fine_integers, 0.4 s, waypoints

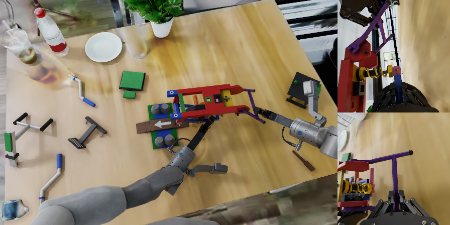R 534 -234 87, 58 60 -54, 18 -75 -64, 10. L 497 -88 55, 86 -52 -2, 0 4 -100, 12. Camera 123 25 878, 43 4 -90, 10 -100 0
53407,-23441,8659,-22718,636,-8331,962,49725,-8808,5480,-8812,16232,-15623,1174

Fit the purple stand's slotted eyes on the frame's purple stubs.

53017,-21788,6535,-20077,2112,-6857,0,49725,-8830,5502,-8796,16230,-15620,0
